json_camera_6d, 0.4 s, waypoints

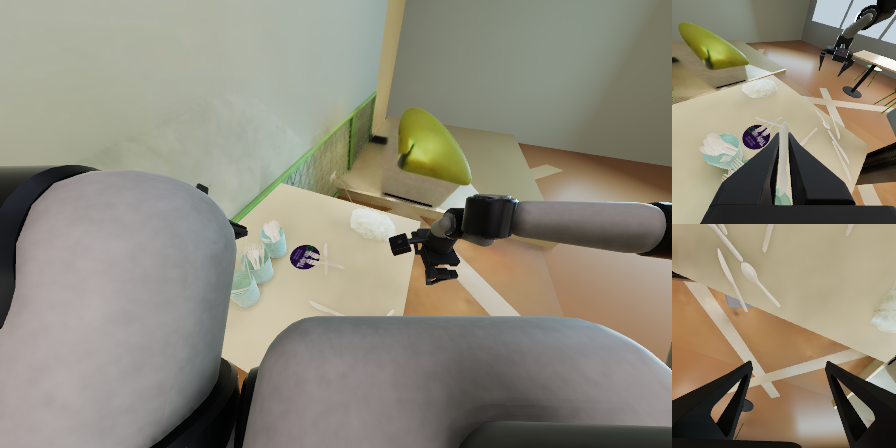R 232 111 523, -2 71 71, -1 -71 71, 90. L -234 18 499, 87 3 49, 40 55 -73, 11. Base. Camera 682, 1 -69 -72
{"right": {"position": [0.232, 0.111, 0.523], "rotation": [-1.000, -0.004, -0.020, -0.012, -0.709, 0.705], "gripper": 0.090}, "left": {"position": [-0.234, 0.018, 0.499], "rotation": [0.293, -0.832, -0.470, 0.399, 0.553, -0.731], "gripper": 0.011}, "base": [0.000, 0.000, 0.000]}

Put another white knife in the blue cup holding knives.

{"right": {"position": [0.232, 0.111, 0.523], "rotation": [-1.000, -0.004, -0.020, -0.012, -0.709, 0.705], "gripper": 0.090}, "left": {"position": [-0.273, 0.004, 0.503], "rotation": [0.201, -0.862, -0.466, 0.440, 0.504, -0.743], "gripper": 0.007}, "base": [0.000, 0.000, 0.000]}
